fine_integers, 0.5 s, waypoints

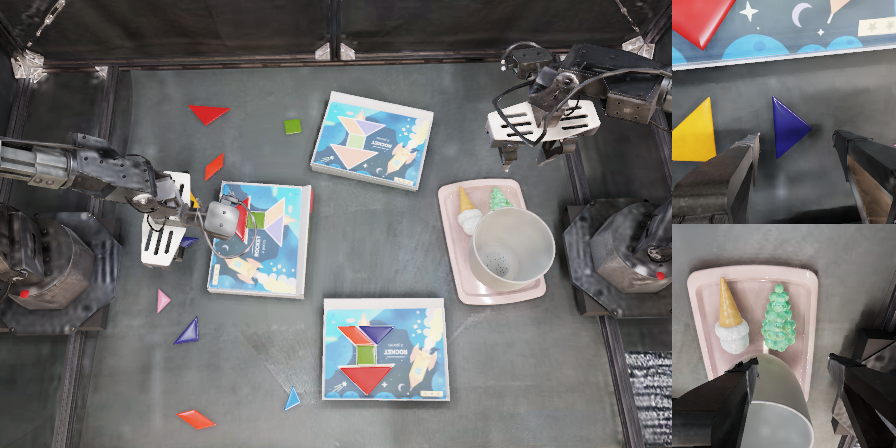R 127 -281 143, -2 -2 -100, 9 -100 2, 45. L 53 275 26, 0 1 -100, -99 14 1, 51. Camera -279 25 918, 37 -1 -93, -3 -100 0
12673,-28116,14317,31200,1363,-355,4519,5280,27506,2568,-20644,23659,149,5055

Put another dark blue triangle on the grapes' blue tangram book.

12639,-28181,14300,31196,1363,-352,4540,5428,27730,1444,-20589,23680,165,5181
